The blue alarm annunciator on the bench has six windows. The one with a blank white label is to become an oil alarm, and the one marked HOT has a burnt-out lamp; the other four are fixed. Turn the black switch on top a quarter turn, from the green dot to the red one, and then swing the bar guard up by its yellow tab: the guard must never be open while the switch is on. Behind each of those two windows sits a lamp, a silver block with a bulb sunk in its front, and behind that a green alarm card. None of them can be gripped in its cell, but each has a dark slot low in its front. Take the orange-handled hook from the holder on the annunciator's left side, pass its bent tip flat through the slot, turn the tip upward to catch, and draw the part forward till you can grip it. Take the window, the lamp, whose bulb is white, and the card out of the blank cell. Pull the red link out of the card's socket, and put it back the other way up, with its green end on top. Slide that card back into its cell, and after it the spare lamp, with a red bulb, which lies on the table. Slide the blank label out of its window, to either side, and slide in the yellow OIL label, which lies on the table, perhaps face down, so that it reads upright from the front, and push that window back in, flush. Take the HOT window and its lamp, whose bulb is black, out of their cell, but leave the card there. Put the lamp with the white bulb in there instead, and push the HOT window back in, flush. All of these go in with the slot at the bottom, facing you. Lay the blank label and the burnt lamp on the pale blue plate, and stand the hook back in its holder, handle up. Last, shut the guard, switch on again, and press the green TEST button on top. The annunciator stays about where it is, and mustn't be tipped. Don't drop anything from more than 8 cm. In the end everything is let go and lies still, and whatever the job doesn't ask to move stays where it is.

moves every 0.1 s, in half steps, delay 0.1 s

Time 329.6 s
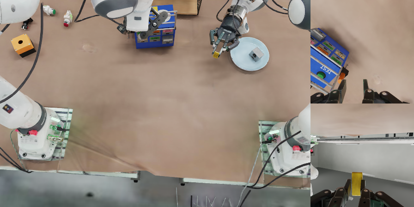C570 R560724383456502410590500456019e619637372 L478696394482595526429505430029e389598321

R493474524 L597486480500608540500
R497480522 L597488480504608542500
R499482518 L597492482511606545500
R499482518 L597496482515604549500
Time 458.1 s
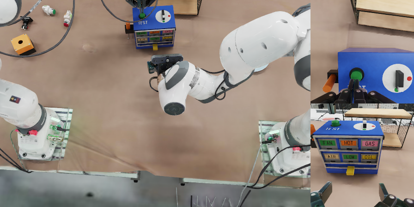C570 R508741391494550586600499507082e590616325 L484719432497600499599503511000e400611359

L501518512504504492500
L503514514504502492500e504500498
L501514514504502494500
L501512514502504494500
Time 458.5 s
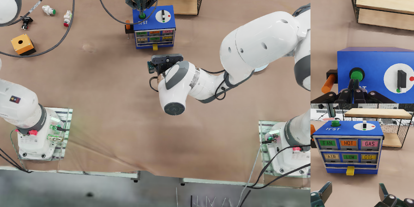C570 R508740391494550586600499507082e590616325 L484721432497600499599503511000e400611359

L503510512502504494500
L502508508502502494500
L502506504
hold
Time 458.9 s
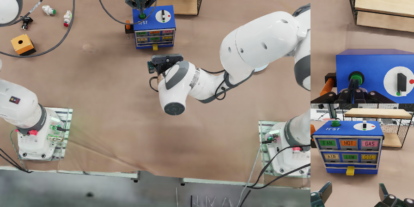C570 R508740391494550586600499507082e590616325 L484722434500600500599500510000e400611359

hold
hold
hold
L498496500
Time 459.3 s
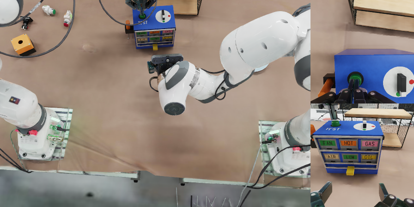C570 R508740391494550586600499507082e590616325 L484723433500600500599500510000e401611359

L498496500
hold
hold
hold
hold
